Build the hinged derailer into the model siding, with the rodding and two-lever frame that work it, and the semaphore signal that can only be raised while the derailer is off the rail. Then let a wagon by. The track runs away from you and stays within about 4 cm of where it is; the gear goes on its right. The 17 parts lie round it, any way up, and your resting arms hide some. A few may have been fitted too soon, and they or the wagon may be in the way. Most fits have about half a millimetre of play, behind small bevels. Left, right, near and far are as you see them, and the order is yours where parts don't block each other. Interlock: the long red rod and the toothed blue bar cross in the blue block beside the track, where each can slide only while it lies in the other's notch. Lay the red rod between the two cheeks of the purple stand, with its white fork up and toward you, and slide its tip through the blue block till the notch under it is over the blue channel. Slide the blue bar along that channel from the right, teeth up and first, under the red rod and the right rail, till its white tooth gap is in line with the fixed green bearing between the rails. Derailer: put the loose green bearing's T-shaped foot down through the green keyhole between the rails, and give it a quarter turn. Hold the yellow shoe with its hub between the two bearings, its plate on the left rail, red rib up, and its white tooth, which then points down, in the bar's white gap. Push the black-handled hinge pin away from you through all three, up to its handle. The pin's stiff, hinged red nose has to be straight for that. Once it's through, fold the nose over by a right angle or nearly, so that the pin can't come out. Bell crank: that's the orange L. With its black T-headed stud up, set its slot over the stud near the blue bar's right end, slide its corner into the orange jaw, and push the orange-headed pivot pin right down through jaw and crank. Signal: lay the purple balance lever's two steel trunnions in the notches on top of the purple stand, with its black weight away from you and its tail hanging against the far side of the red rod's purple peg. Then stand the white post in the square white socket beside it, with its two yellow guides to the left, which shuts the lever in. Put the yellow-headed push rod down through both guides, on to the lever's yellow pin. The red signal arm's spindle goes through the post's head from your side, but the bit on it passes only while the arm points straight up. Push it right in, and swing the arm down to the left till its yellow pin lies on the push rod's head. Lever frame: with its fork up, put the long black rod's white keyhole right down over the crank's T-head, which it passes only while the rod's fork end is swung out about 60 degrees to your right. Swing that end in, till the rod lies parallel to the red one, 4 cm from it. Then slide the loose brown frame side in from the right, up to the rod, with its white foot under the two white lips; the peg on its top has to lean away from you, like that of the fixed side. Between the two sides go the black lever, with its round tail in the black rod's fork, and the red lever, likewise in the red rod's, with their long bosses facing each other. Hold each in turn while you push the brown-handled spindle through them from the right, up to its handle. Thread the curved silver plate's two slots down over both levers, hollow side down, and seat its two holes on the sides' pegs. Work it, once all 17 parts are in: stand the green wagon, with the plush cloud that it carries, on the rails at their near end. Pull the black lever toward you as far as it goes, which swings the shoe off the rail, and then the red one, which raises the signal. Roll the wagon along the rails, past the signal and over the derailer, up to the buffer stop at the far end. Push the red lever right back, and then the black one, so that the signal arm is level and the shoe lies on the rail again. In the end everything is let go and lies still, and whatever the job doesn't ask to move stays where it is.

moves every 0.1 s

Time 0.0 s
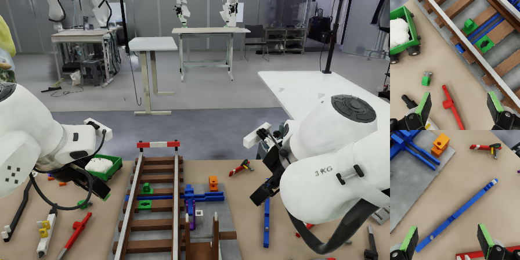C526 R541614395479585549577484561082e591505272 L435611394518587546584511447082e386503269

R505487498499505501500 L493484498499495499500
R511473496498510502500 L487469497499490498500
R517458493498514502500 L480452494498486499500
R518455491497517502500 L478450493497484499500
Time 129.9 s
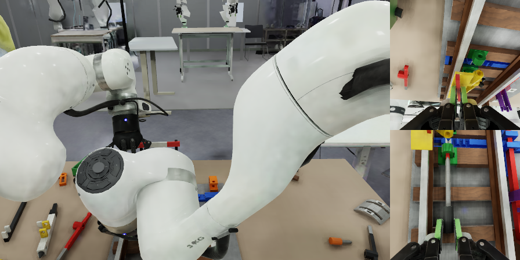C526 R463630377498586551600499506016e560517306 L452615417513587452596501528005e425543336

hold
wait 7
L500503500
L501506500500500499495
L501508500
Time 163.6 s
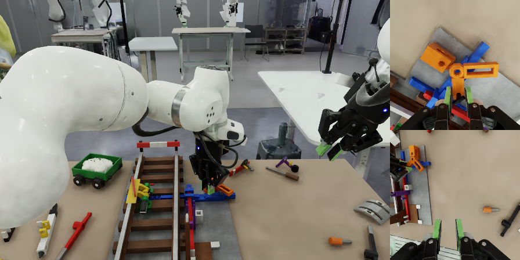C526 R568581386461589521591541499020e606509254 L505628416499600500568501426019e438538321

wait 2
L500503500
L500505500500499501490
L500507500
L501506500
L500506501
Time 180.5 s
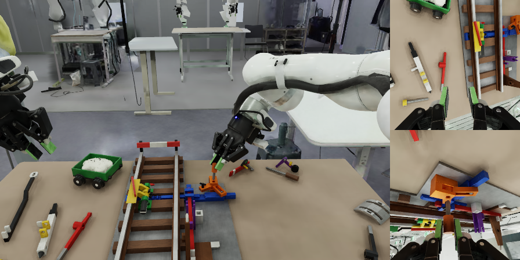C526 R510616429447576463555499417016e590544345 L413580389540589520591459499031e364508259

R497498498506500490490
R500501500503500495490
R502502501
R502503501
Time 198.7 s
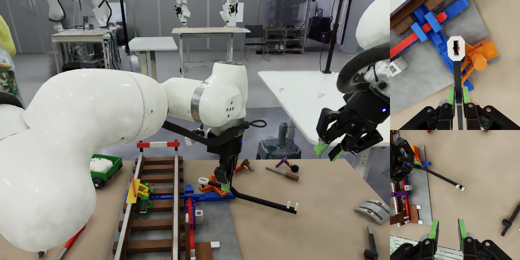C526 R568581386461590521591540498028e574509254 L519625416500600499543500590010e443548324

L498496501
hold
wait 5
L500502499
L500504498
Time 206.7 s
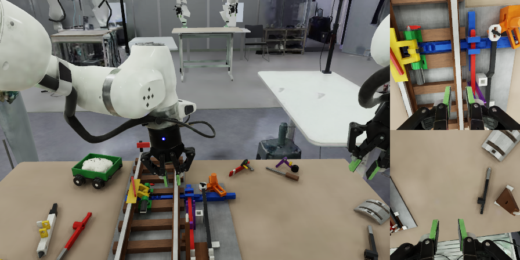C526 R587588378476596512590527465028e571510256 L480610402510599504599490505022e411511303

R527511488494512494500 L469487493502500496500
R527512488493511494500 L470487494503501495500
R528512489494512494500 L469488494503501495500
R527512489494512494500 L468488494502500496500
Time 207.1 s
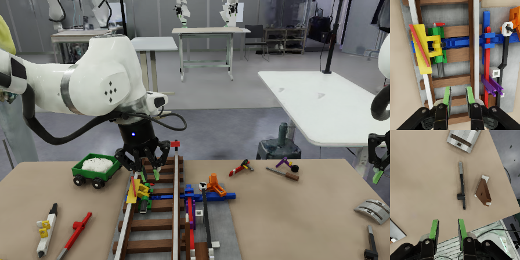C526 R599593373486599507583515447028e568510257 L467605399516598508599484504022e399506295

R527512489495512493500 L470487494501500496500
R527511489495512493500 L471486494502500496500
R526512490496512493500 L470487494502500495500
R527513490496512493500 L469487493502501495500
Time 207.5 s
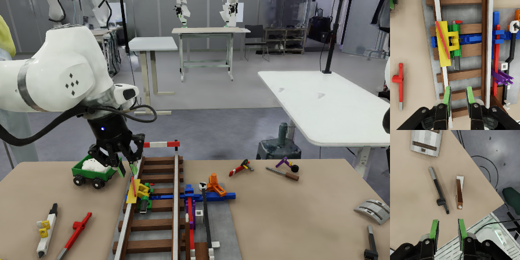C526 R610598368496600501573504432028e566510259 L454599397522597511597478503022e389504287

R518520493497508495500 L469487494502501496500
R509524497499503497500 L470487494502500496500
R503517501 L470487494502500496500
R501505501 L469487495502501496500
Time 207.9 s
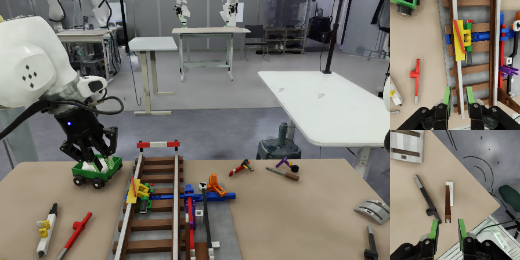C526 R614605367500600499570500428028e566510261 L442593394527595514596472502022e379503278

R500498501 L469487494502501496500
L469487493502500496500
L469486493502500495500
L469486494502501496500
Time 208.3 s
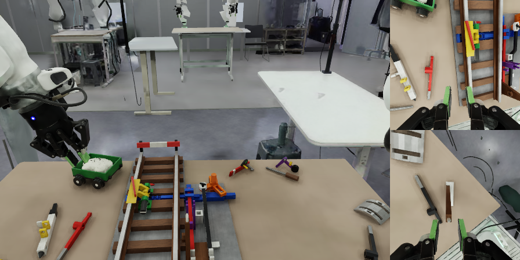C526 R614604367500600500570500428028e566510261 L428587392533593517594466501022e371505269

L482492496
L486494497501500498500
L485494497501500498500
L479491497502500497500
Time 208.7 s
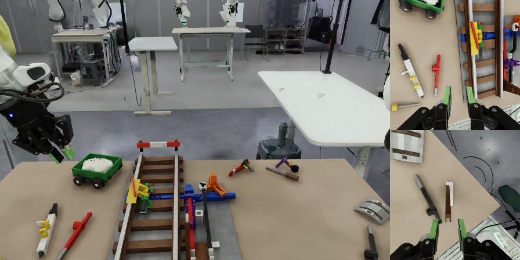C526 R614604367500600499570500428028e566510261 L421584391536591519593463500022e368506265

L487494496
L493496498
L493497499500501499500
L489495499
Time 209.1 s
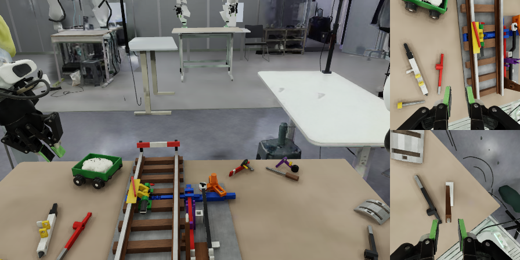C526 R614604367500600500570500428028e566510261 L417583390538590520592462499022e365507262

L490495498
L494496498500500499500
L494497499
L492496499500500499500
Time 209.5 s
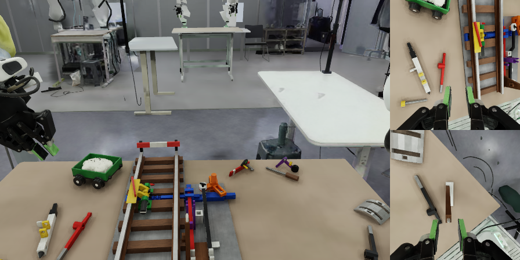C526 R614604367500600500570500428028e566510261 L414581389539590520592460499022e364508260

L492496499
L496498499
hold
hold
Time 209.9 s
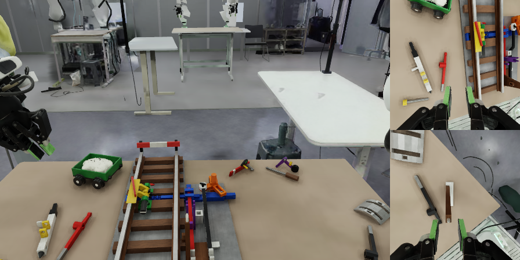C526 R614604367500600500570500428028e567510261 L413581389539590520592460499022e364508259

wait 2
R500509500
R500516500
R500517500499500500500
R500512501
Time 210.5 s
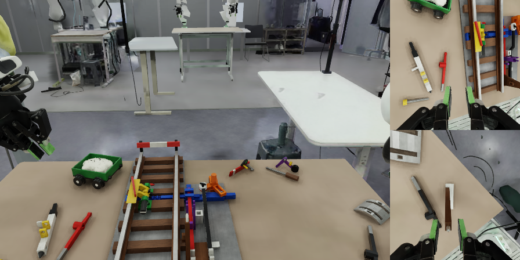C526 R614610367500600499570499428028e568509263 L413581389539590520592460499022e364508259

R500508501
R500509500
R500509500
R500506500
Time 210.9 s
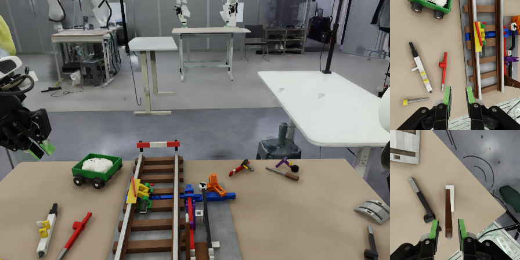C526 R614613367500600499570499428028e569508264 L413581389539590520592460499022e364508259

R500506500
R500507500
R500507500
R500504501
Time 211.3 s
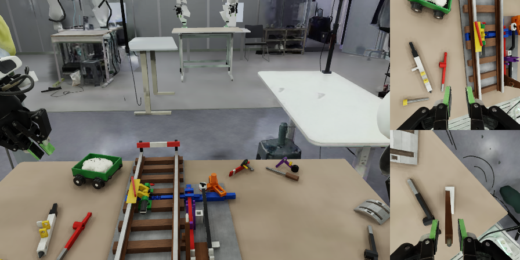C526 R614616367500600498570499428028e570508265 L413581389539590520592460499022e364508259

hold
R499500500500501500473
R499500500500501500473
R499500500500500500476
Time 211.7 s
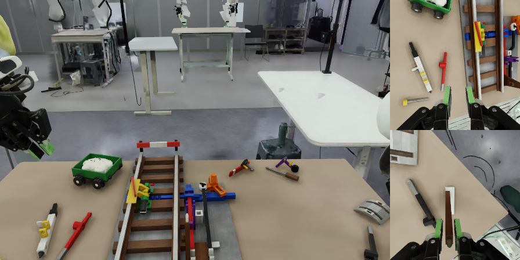C526 R614616367500600499569499428014e570508265 L413581389539590520592460499022e364508259

R499500500500500500484
R500500500500500500489
R500500500500500500489
R498488500500500500489
R497475500
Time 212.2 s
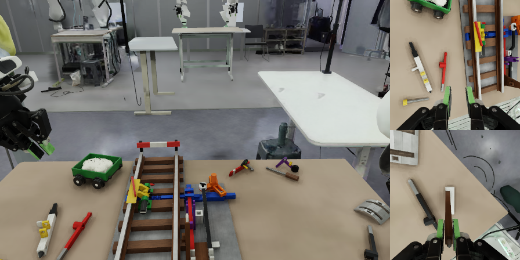C526 R614613367500600499569499428011e569508264 L413581389539590520592460499022e364508259

R485471499500496500490
R474477498500493500490
R467490498500492500490
R468494499500493500490
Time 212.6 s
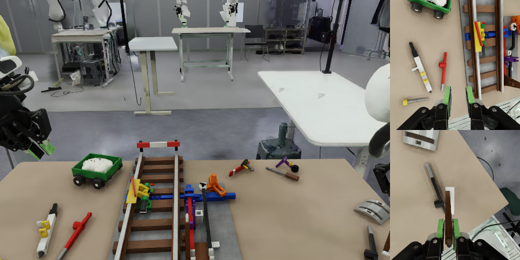C526 R603605367501600499576499435011e567510258 L413581389539590520592460499022e364508259

R468498498500493501490
R467499499500492501490
R467499498501492500490
R467499499501493500490
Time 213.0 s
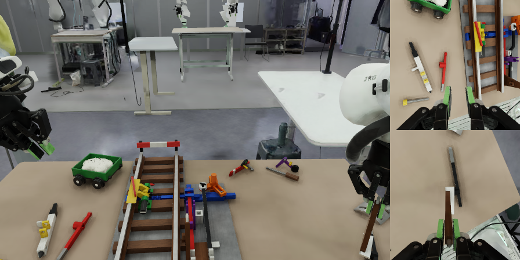C526 R590605367500600499583499444011e567511254 L413581389539590520592460499022e364508259

R467499498500493500490
R467500499500492500490
R467499500500492500490
R467499500500493501490
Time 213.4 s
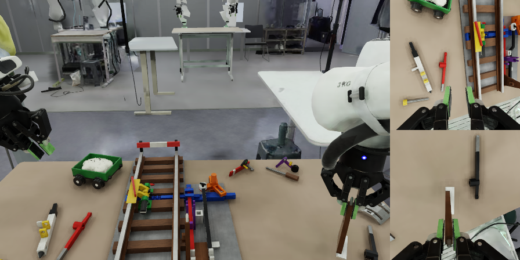C526 R576605366501600499589499455011e567512251 L413581389539590520592460499022e364508259

R467500500500493501490
R467500500500492500490
R466500500500492500490
R467500500500493500490
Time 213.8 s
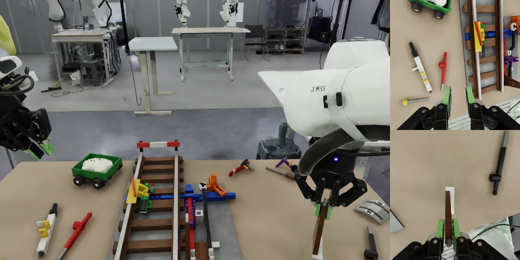C526 R562605366501600499594499466011e569512250 L413581389539590520592460499022e364508259

R467500501500493501490
R467500501500492500490
R466500500500492500490
R467500500500492500490
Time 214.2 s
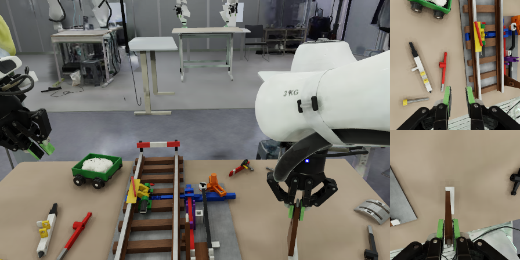C526 R548606366501600499597499478011e570511252 L413581389539590520592460499022e364508259

R468500501500493500490
R468500501500493500490
R467500501500492500490
R467500501500492500490
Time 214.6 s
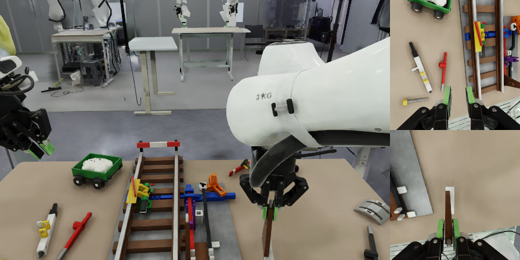C526 R534606365500600499599500489011e571509256 L413581389539590520592460499022e364508259

R468500501500493500490
R468500501500493500490
R481500500500496500490
R484500500500496500490
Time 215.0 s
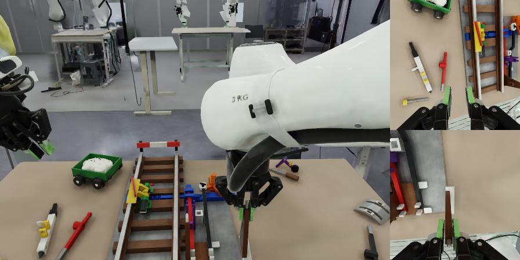C526 R523606365500600499600500498011e572508262 L413581389539590520592460499022e364508259

R485501501500495500490
R479501501500495500490
R487500501
R494504501
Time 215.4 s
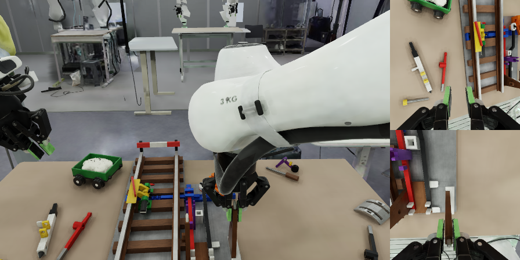C526 R517607365500600499600500503011e572507265 L413581389539590520592460499022e364508259

R497507500500499500490
R497509500
R497507501
R497506501
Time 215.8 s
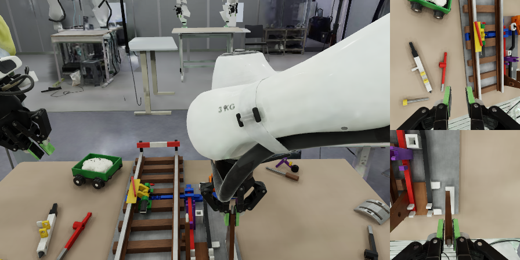C526 R516610365500600499600500504011e573507267 L413581389539590520592460499022e364508259

R497506501500499499490
R498506501
R498504501
hold
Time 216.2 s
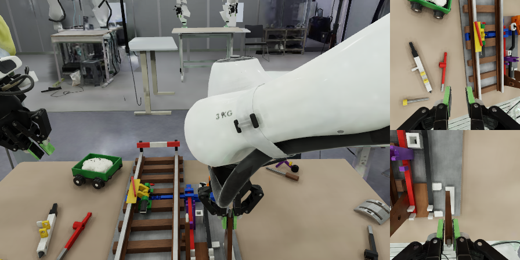C526 R515612365501600499600500505011e573507269 L413581389539590520592460499022e364508259

hold
hold
R499501500
R498503500501499500490
R497505500
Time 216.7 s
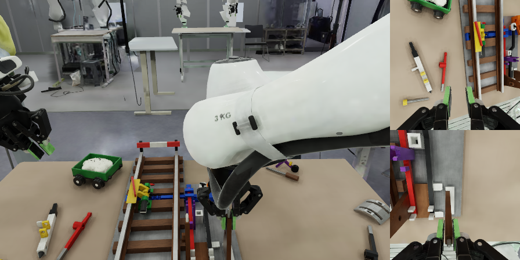C526 R514613365501600500600499505011e572507269 L413581389539590520592460499022e364508259

R497506500
R496504500
R495501500
R494500500
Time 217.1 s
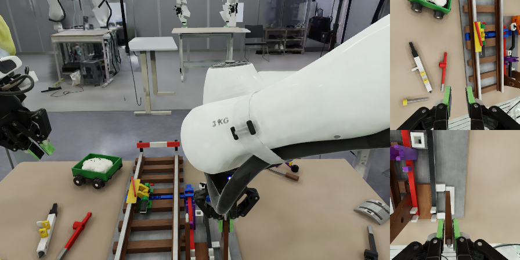C526 R513614365501600500600499506011e573507271 L413581389539590520592460499022e364508259

R494500500
R494500500
R493500500
R493500500
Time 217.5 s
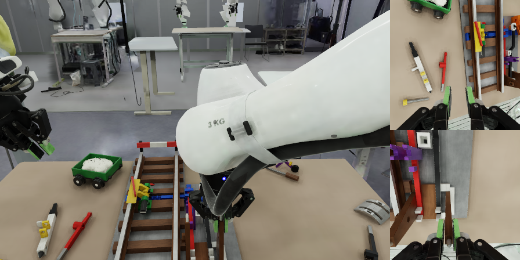C526 R510614365501600500600499506011e573507272 L413581389539590520592460499022e364508259

R494500500
R494500500
R493500500
R496500500
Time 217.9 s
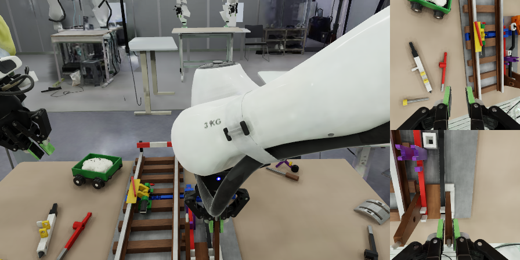C526 R508614365501600500600499506011e573507274 L413581389539590520592460499022e364508259

R498500500
hold
hold
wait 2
R500499500500500500514
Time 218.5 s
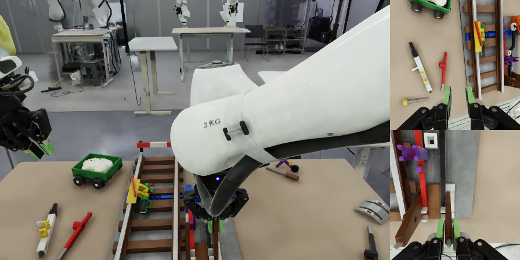C526 R508614365501600500600499506011e573507274 L413581389539590520592460499022e364508259

R500499500500500500512
R500500500500500500512
hold
R501492499
